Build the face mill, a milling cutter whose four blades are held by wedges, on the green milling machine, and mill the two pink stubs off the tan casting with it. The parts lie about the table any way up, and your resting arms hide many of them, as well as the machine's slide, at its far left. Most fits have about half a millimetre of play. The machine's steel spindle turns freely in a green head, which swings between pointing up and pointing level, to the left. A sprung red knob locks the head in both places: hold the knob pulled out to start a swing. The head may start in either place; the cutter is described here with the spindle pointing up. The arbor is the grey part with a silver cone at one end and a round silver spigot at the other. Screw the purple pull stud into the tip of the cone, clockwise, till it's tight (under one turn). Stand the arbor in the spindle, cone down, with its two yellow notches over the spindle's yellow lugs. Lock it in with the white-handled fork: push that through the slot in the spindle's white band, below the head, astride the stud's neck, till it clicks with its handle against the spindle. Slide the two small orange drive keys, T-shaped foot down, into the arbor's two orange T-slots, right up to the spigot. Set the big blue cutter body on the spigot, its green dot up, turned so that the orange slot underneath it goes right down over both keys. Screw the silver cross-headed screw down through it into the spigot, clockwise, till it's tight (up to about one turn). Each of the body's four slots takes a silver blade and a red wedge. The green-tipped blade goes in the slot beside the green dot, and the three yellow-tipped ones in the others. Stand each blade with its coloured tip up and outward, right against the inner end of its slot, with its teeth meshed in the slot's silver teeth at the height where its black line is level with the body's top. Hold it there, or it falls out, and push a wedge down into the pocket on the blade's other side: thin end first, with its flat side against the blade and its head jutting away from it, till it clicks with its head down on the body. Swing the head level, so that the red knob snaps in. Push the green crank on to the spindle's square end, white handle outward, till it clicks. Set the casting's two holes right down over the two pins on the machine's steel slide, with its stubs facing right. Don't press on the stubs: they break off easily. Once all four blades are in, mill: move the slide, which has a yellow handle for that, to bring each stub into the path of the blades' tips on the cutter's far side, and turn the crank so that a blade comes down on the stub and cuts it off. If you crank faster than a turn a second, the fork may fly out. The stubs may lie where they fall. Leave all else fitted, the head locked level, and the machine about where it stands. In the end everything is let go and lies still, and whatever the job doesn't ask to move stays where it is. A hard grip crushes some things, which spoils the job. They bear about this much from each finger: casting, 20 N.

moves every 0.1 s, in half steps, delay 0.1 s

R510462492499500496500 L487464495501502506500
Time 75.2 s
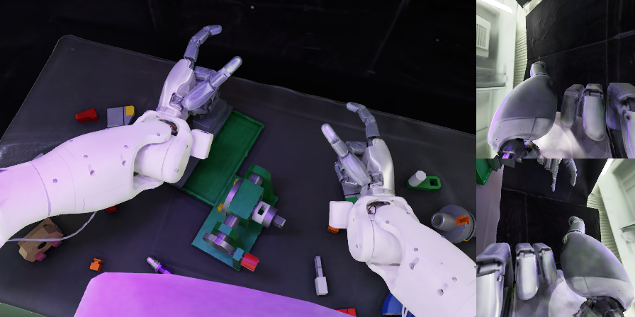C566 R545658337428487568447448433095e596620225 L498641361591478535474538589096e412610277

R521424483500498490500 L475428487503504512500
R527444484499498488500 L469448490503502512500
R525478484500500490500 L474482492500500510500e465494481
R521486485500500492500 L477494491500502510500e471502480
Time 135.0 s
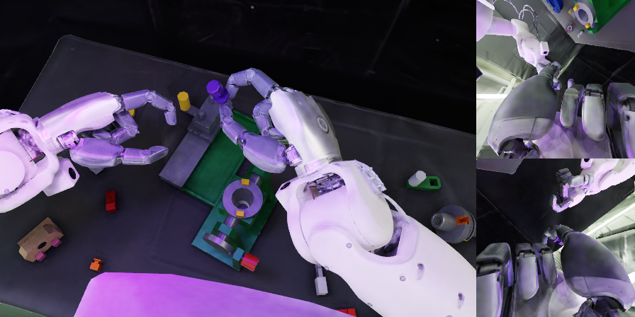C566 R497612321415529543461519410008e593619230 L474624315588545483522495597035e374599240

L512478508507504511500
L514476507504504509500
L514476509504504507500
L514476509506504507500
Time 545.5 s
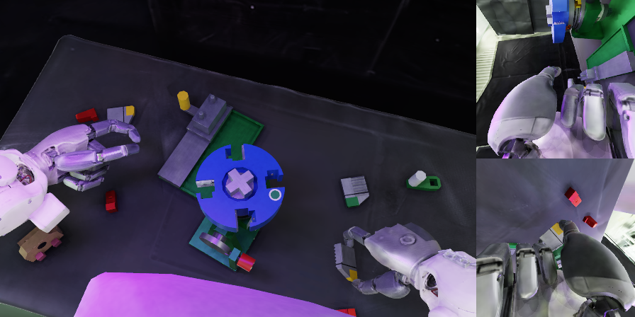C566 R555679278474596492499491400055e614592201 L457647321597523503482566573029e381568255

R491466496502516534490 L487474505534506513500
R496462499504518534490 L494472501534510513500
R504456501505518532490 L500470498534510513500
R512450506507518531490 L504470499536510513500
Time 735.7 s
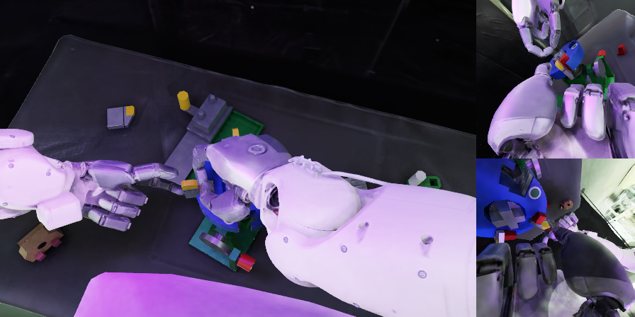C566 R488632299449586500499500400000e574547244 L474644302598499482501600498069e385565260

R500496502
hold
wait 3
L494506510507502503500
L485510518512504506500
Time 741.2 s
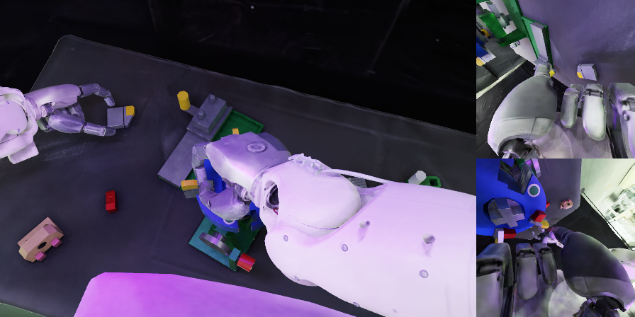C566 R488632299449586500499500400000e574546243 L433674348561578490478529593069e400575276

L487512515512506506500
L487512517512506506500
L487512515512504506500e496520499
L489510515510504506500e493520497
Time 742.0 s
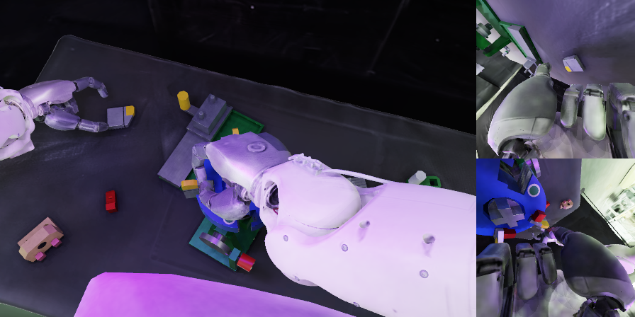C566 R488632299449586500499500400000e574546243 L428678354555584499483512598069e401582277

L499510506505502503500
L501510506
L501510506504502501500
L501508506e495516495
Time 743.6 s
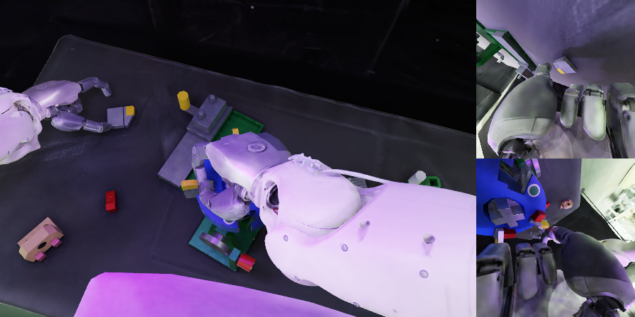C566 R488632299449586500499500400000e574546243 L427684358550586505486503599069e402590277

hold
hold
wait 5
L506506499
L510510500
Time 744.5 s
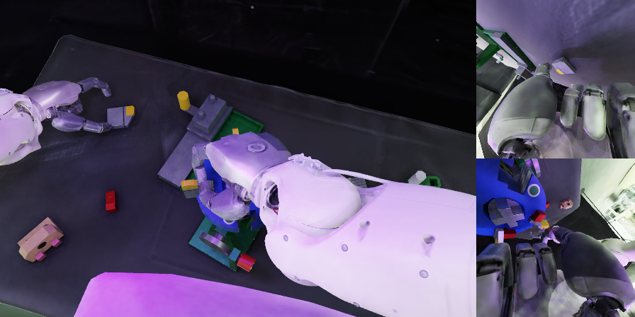C566 R488632299449586500499500400000e574546243 L428685359550586505486502599069e402591277

L510510500
L508510498
L506508499
L506508501
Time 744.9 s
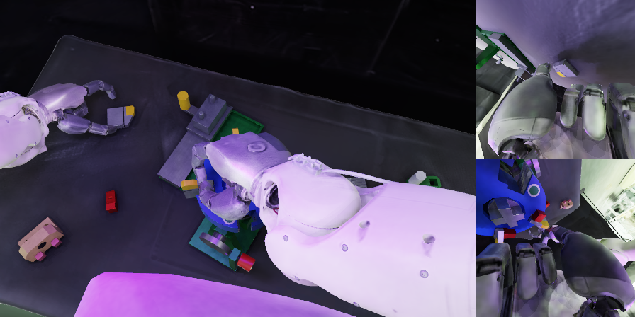C566 R488632299449586500499500400000e574546243 L430687358550586505486502599069e403593278

L504504501
L502504500
L502506500
L502508502
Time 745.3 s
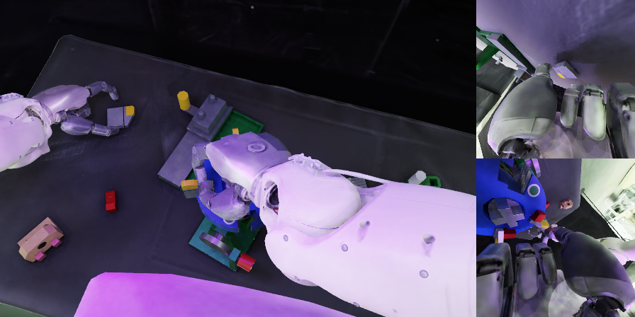C566 R488632299449586500499500400000e574546243 L431688358550586505486502599069e404593278

L502506502e495510495
L504506499e492508494
L500508500
L502508500
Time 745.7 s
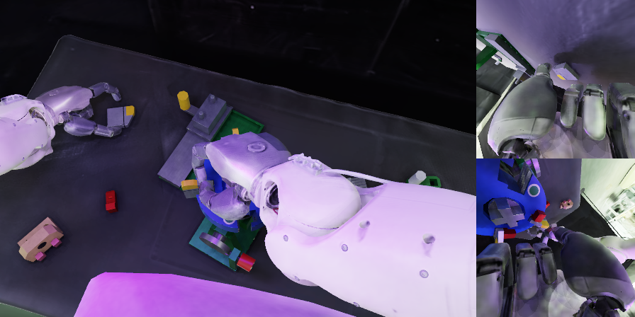C566 R488632299449586500499500400000e574546243 L431689359550586505486502599069e404595278

L502506500
L502504500
L502506502
L502506502
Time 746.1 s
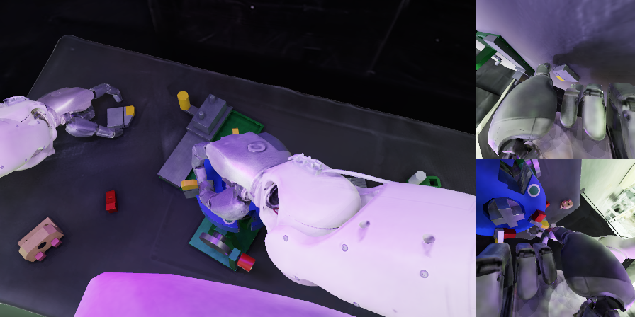C566 R488632299449586500499500400000e574546243 L432691359550586505486502599069e404596278

L504506499
L502504500
L502502500500498502460
L500500500500498502460
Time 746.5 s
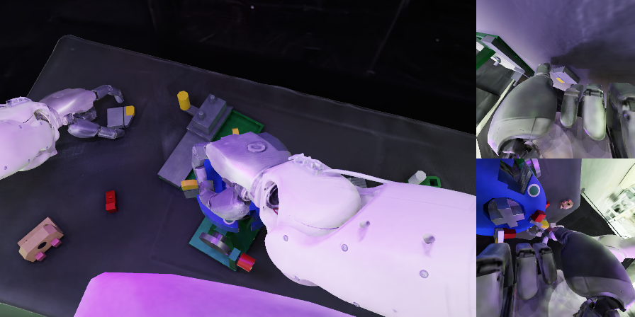C566 R488632299449586500499500400000e574546243 L432692359550586505486502599069e405597278

L498500500500500500460
L498500500500500500460
L500500500500500500460
L498500502500500500460
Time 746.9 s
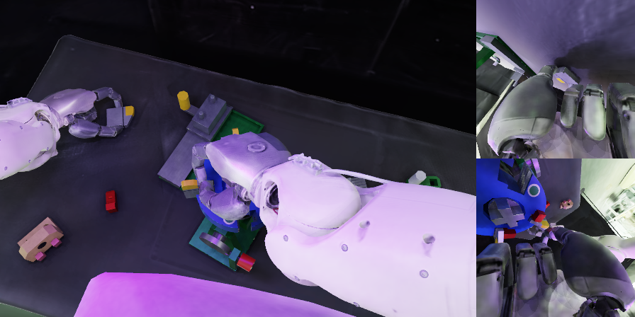C566 R488632299449586500499500400000e574546243 L433692358550587505486502599045e405597278

L498500500
hold
hold
hold
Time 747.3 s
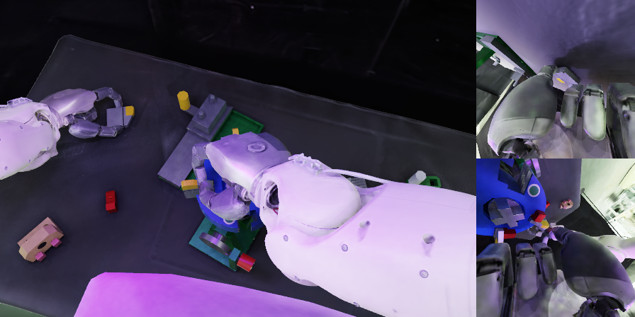C566 R488632299449586500499500400000e574546242 L433692359550587505486502599045e404596278

R506452488511498502500 L511454493495502497490
R512406479519496504500 L522410487492504492490
R516392482522496505529 L535402484486508483490
R518394482520496506529 L551416472476512477490
R526394486514492509516 L558424467474512475490
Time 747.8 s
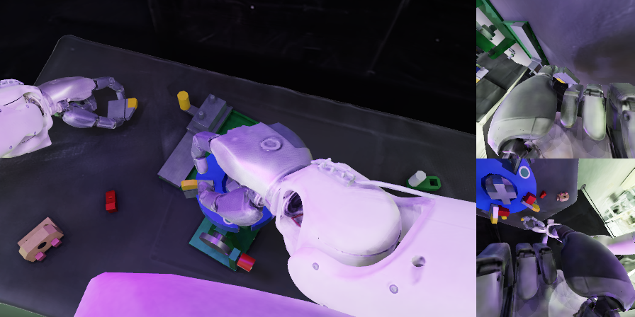C566 R490613295446584510502513401018e581540232 L439676354558582494492513599045e399585276

R535394490509486514500e584534436 L560428464474512477490
R544416504499482521500e587564458 L560432464474512477490
R553436517489482525500 L560432466474512475490
R536464513492488518500 L540454477482508484490
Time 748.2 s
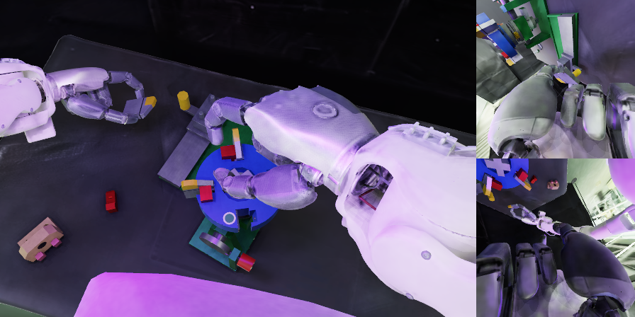C566 R497595294437578507510517402027e595544220 L450662348568569475503531595045e397579275

R519484510494492510500 L522474487490504490490e490506494
R514492507493494506500e513524505 L518480490492504492490e490510494
R514492507495494507500e515526503 L516484488492504494490
R514492507495494507500 L516482488492504494490
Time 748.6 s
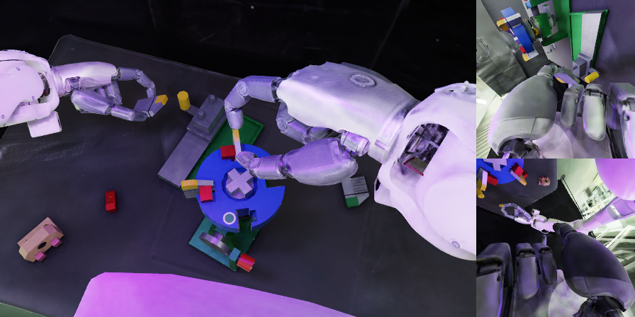C566 R503589296430571496517512402027e599550219 L457654344573558464512541590045e396579274

R514492507494494508500 L518480490492504494490
R514492507494494508500 L518480490492504494490
R509494502 L511488493495502495490
R509494502497496505500 L511488493495502495490
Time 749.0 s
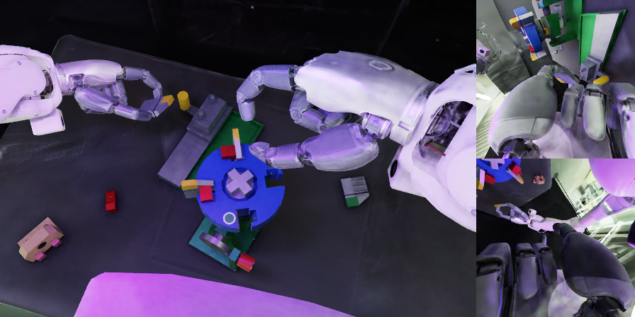C566 R506588298426567491521509403027e600553220 L461651342575552459516545588045e396578274

R512492506495494505500 L516484490494504493490e493508495
R514492507495494505500 L520480489494504491490e493510495
R512490506495494507500 L516484488490502494490
R512492508495494507500 L516482488490504494490
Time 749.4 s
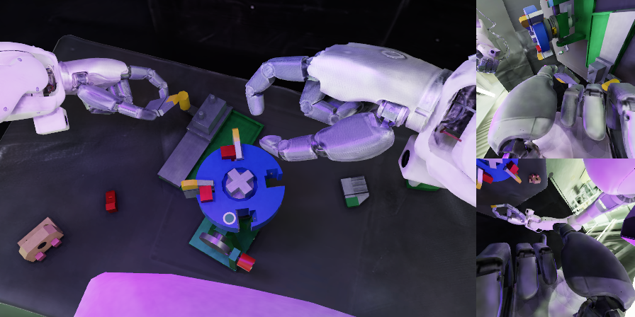C566 R509586299424563485524507403027e601554220 L464647340576547455521548585045e395579273

R514492507495494507500 L516482488492504494490
R514492507494494508500 L518480490492504494490
R507494505497496505500 L511488493495502495490
R507494503497496503500 L513488493497502495490
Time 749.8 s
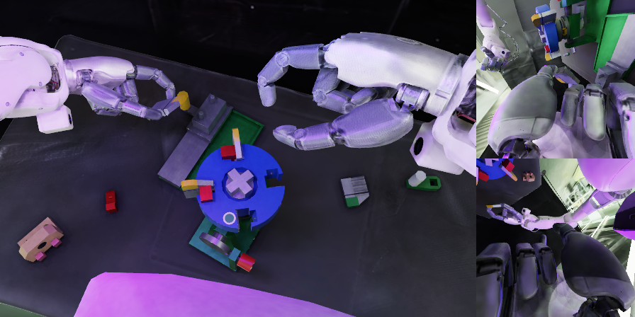C566 R512584300422559480528505404027e601555222 L467644338577540451525552582045e396579274

R512492506495494505500 L516482490494504493490
R512492508495494507500 L518480490492504494490e495510497
R512492506494494508500e505520511 L518480490492504494490e495512497
R513492505494494508500e505524511 L514486489490504494490
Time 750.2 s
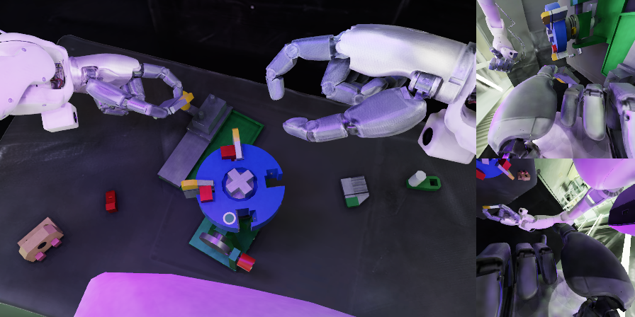C566 R514583301420555475532503405027e600556223 L471640336577535447530554579045e396579274

R514492507495494507500 L518482488492502492490
R514492507495494505500 L518482488492502494490
R507496505497496503500 L509488494495502497490
R507494503497496505500e504524509 L511488493495504495490
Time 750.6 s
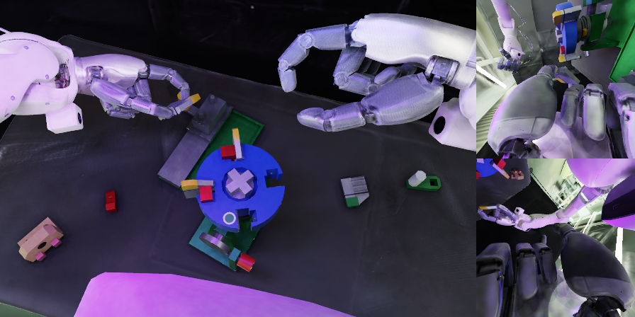C566 R517581303419550469536501407027e601560226 L474637334578528444533557575045e396580274

R512492506495494507500e505530511 L516484490492504494490
R514496509494494508500 L520480489492504494490
R512494506495494507500 L518480490492504494490
R512492506495494507500 L518482488492504494490
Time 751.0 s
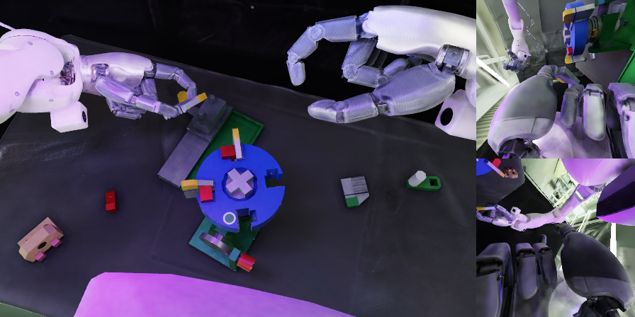C566 R520580304418545464540499408027e601564228 L477633332578521441538559571045e397580274

R512492508494494508500e501530514 L518482488492504494490e500510500
R512494508494494508500e503536514 L518480490492504492490e500510500
R509500504 L509492494495502495490
R505498505497498505500 L511488493495502497490
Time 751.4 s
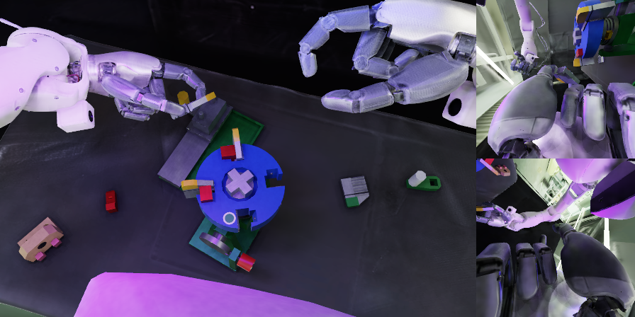C566 R522578306417539459543498410027e601568231 L481630330577514438543561567045e397581275

R510500508497496507500 L516482490492504494490
R510500508496496509500e501538512 L518480488492504492490
R510500508494496510500e503544512 L518482488492504494490
R512504510494498508500 L518482488492504494490
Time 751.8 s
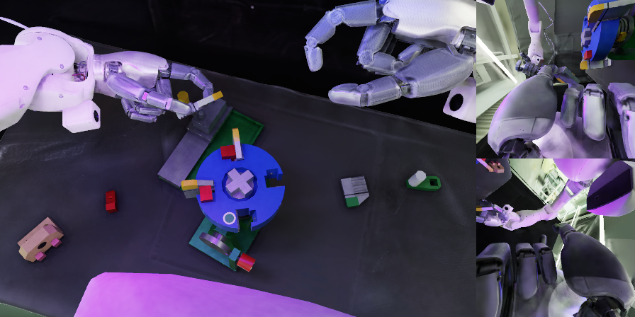C566 R524578307416533456546498411027e600572233 L484626328576508435547562563045e398581275

R510502508495496507500 L520480487492504494490
R510500508496496509500 L518482490492504494490
R505500505497498505500e500534508 L511488493495502495490
R503504505497500505500e501542506 L511488493495502495490
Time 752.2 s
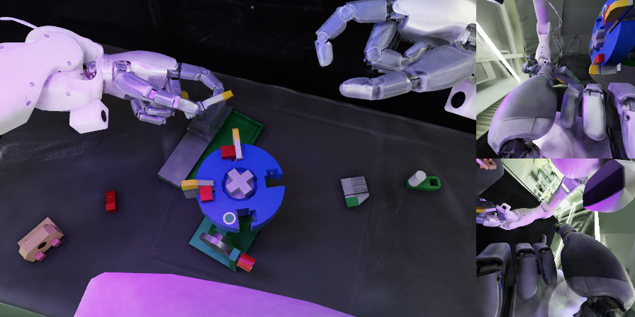C566 R527578309416527453548497412027e600577235 L487623326574501433552563558045e399580276

R506514509496502509500 L514484491492504494490
R506514509496502511500 L518482488492504494490
R507512511498500511500 L518482488492504494490
R505512511498500509500e494538508 L518480488492504494490
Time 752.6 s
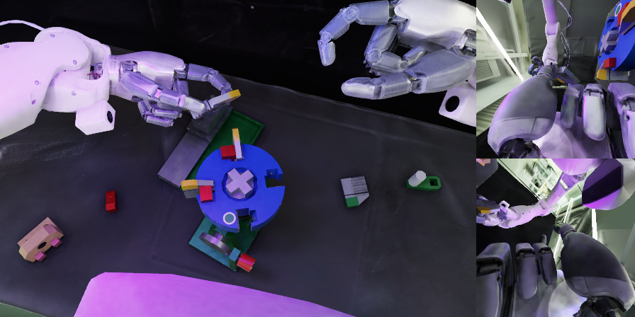C566 R528581311414520453547498412027e599583236 L490619324573494432556563554045e400580277

R504514509496502509500e495544505 L518480488492504494490
R507516511494502512500 L518480490492504494490
R504508507497500507500 L513490493495504495490
R499510506499502504500 L512490491495504495490
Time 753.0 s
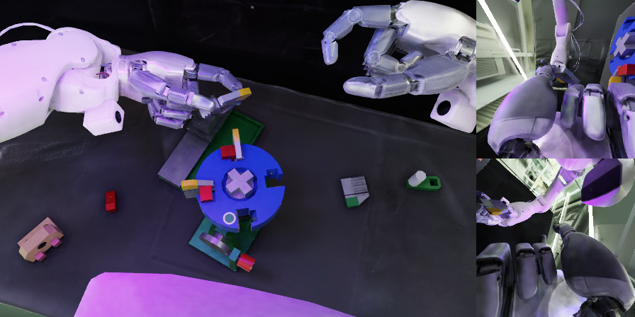C566 R529583313412513454547499412027e598590237 L494616322571487430560563549045e401580278

R500516508497504507500e496536501 L516482488492504494490
R500520510498504511500e494546499 L518480488492504494490
R500524510496504511500 L518482490492504494490
R500520508498504509500 L518482490492504494490
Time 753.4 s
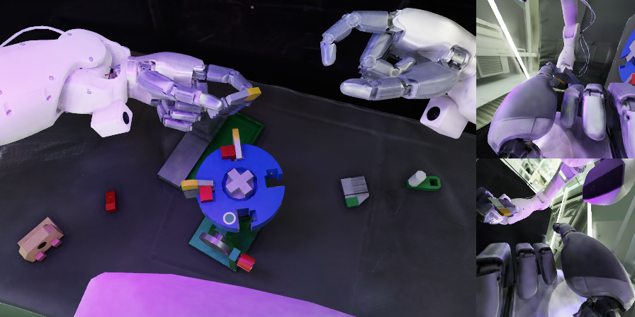C566 R529587315411507456544501410027e597596237 L497612320568480429564563544045e403580278

R502518508498504509500 L516482488492504494490
R502516510498504509500e490538500 L516482488494504493490
R499512506499502506500e488538501 L512488491495502495490
R495512503497502505500 L511488493495502497490
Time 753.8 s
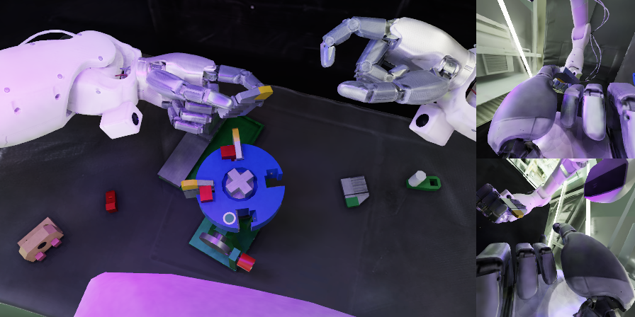C566 R530590317409500458542502409027e596601237 L501609318565473429568562539045e404580279

R493508504499502504500 L511488493495502497490
R494510501499502504500 L510488492495504495490
R494508501e491530498 L509490494495504495490
R495508503499502504500e489534498 L509490494
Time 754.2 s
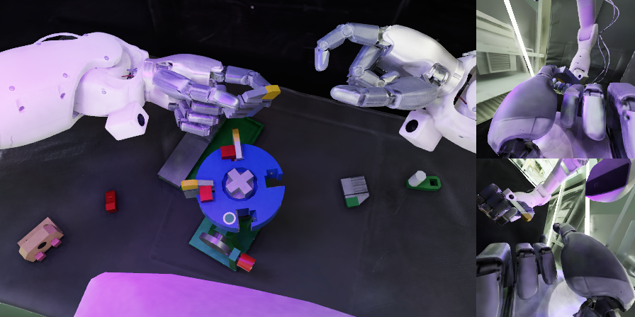C566 R529592317409497459540502409027e595605237 L503606317563469429571561536045e405580280

R494510501 L509490494497502497490
R494506501498502502500 L507492496
R494504501499502504500 L507494494497502497490
R497504503e489524498 L507492494
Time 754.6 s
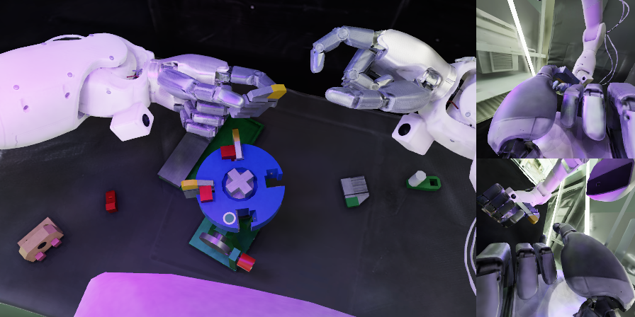C566 R527594317408494461539502408027e593609237 L504605316562466429572560534045e406580280

R496504501e489526498 L505492497497500497490
R496506501500502502500 L505494497
R496504501 L505496497498502498490
R496504501498500502500 L503494497
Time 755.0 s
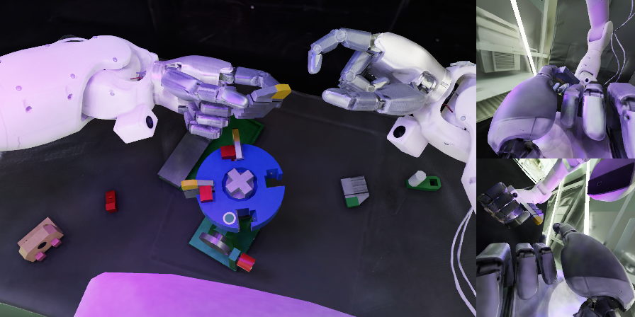C566 R527595318408493462538503408027e592613236 L506604315561464429574559533045e406580280

R498504500 L505494497498502498490
R498504500500502502500e489520498 L505494497
R496502501e489524496 L505496497498502498490
R496504501 L503496497
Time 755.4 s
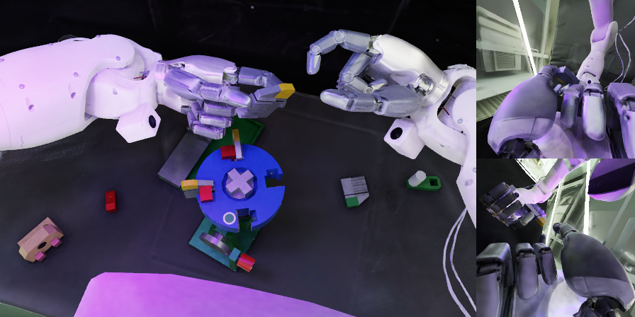C566 R526596318408492462537504407027e591615236 L507603314559462429574559531045e407580281

R496504501498500502500 L503496497498500498490
R496504501 L503494497497500497490
R496504501498502502500 L505494497
L503496497
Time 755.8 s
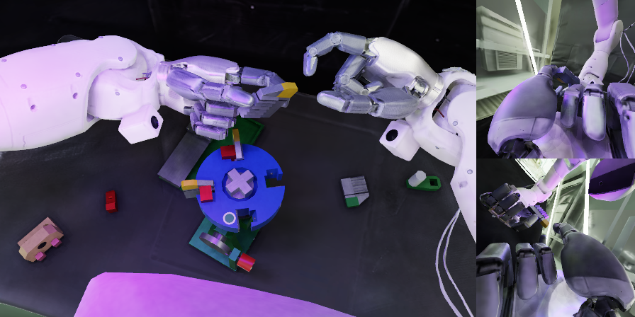C566 R526597318408490462537503407027e590616236 L507602314559461429575559530045e407580281

Re492512500
Re490512500
hold
hold
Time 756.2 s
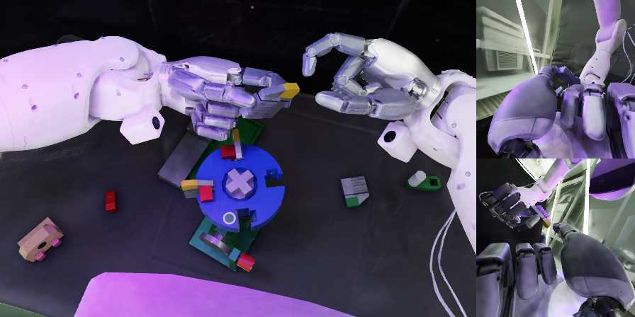C566 R525597318408489463537503407027e589618235 L508601313558460429576558530045e408580281

hold
hold
hold
hold
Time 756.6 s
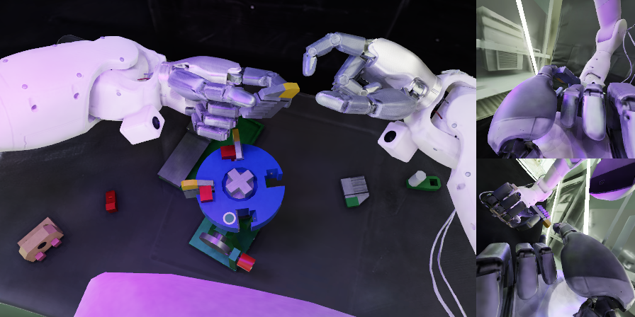C566 R525597318408489463536503407027e589618235 L508601313558460429576558530045e407580281

hold
R493498497
R487498497502500500500
R487498497
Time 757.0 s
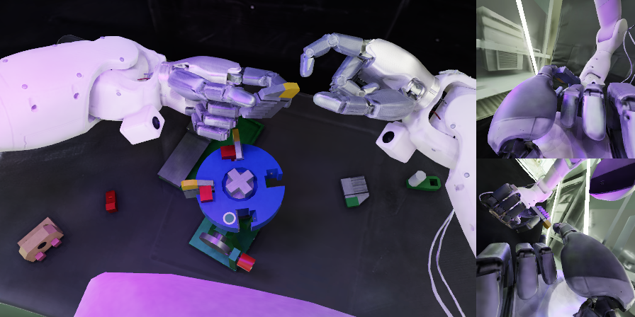C566 R524597318408490463537503407027e589619235 L508601313558460429576558530045e407580281

R489498496502500500500
R491498496
R489498496
R494498499502500500500e490512500
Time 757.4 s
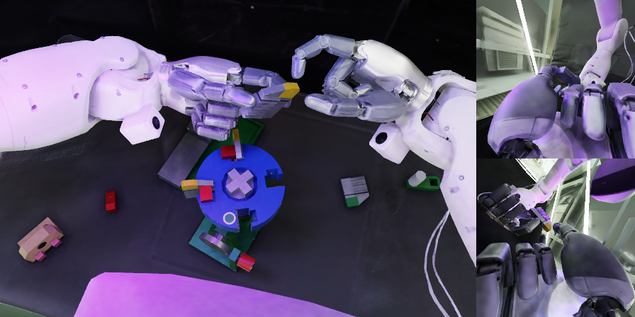C566 R522596317408491463537504407027e588619235 L508601313558460429576558530045e407580281

R494498499e488514501
R491500498
R493500497
R495498497
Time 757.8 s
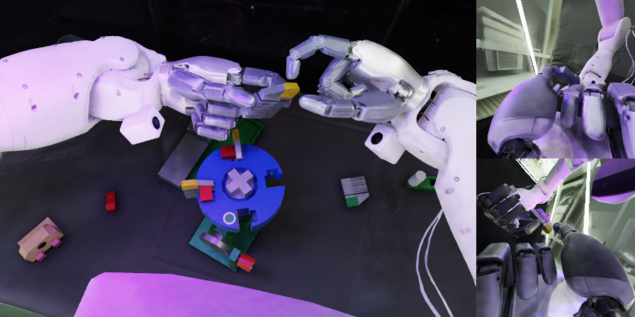C566 R520596316408491463537505407027e587621235 L508601313558460429576558530045e407580281

R495498497
R496500499
R494500499
R494498499
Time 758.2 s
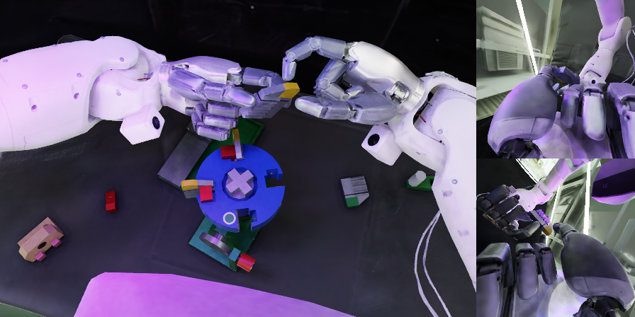C566 R519596316408491463537505407027e587621235 L508601313558460429576558530045e407580281

R496498499
R496500499e491512498
R493500497e491512498
R493498497
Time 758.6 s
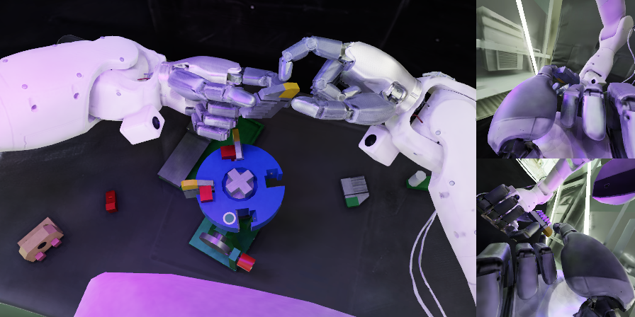C566 R518596315408491463537505407027e586623235 L508601313558460429576558530045e407580281

R498498498
R498500500500500500472
R500500502500500500472
hold
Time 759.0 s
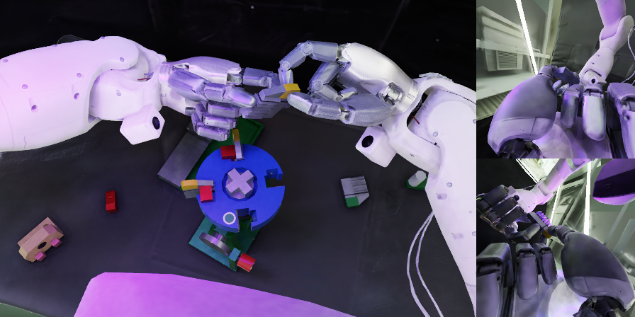C566 R517596315408491463537505407006e586623235 L508601313559460429576558530045e407580281

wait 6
L500500500498500500522
L500500500498500500522
L500500500500500500517
hold
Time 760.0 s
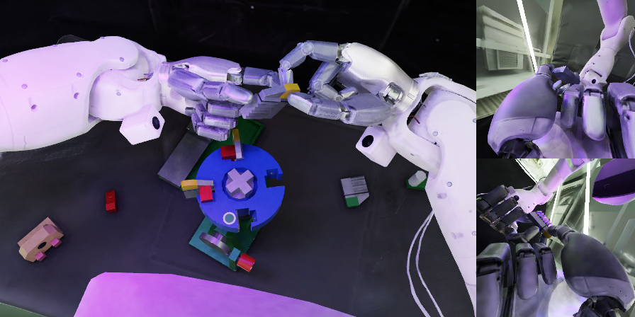C566 R517596315408491462537505407006e586623235 L508601313558459430576558529060e407580281

hold
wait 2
R507508496501502494497 L494506510
R513516493501502487497 L485510518
R515520495503502485497 L484512518
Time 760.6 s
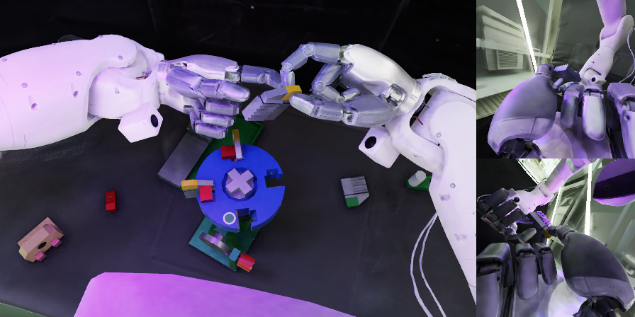C566 R518597314407494463537504407006e587623234 L506602315559460430576559530062e408580281

R517520492503500485497 L485512518
R517518492503500487497 L485510518
R517518492505502485497 L492504510
R517520492505502485497
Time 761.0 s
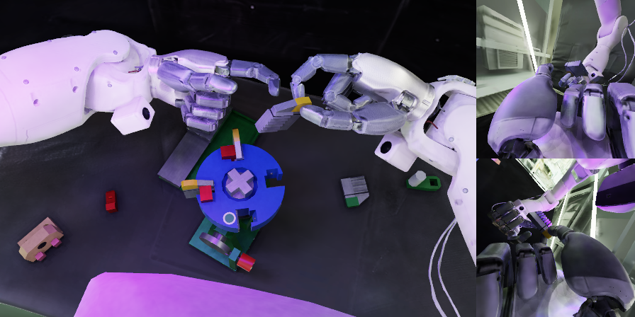C566 R521601313407505464536502407006e590621232 L503604319559460430575559530062e409582282

R517520492503500485497
R516520490503500485497
R515516493503500487497
R515518493503500487497
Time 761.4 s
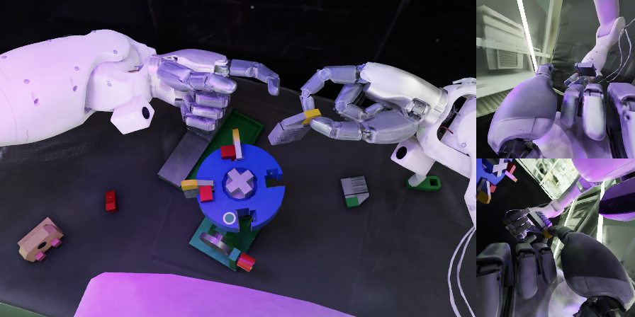C566 R525605311408517465535501406006e593619230 L503604319559460430576559529062e409582282

R517520492503502485497
R519520492503502485497
R519520492503502485497
R515516493503500487497 Le496512499
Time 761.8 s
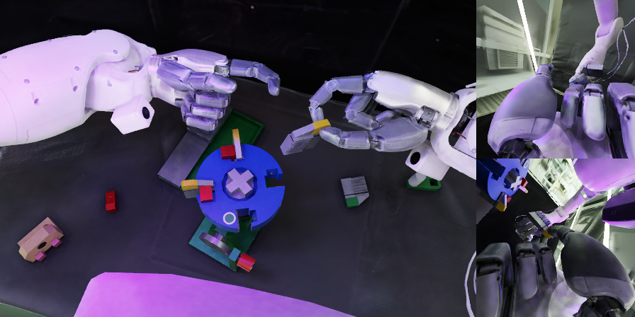C566 R528609310410528467534499406006e596617228 L503604319559460430576558529062e409582282

R515516493503500487497 Le495512497
R517518492503500485497 L498504500
R517520492503502485497
R517520492503502485497
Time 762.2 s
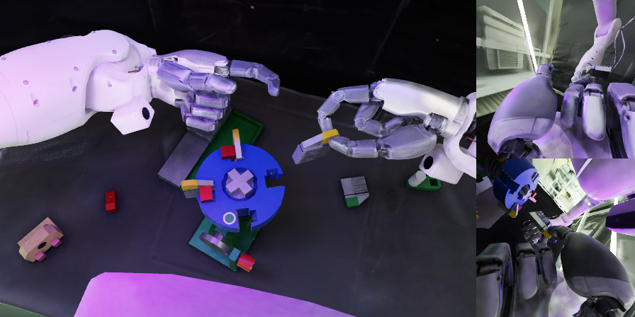C566 R532613308413538468534498406006e598615225 L503604319558460430576559529062e408583281

R515518495503500487497
R515516493503500487497
R516520490503502485497e517480486
R517520492503502485497e517478486
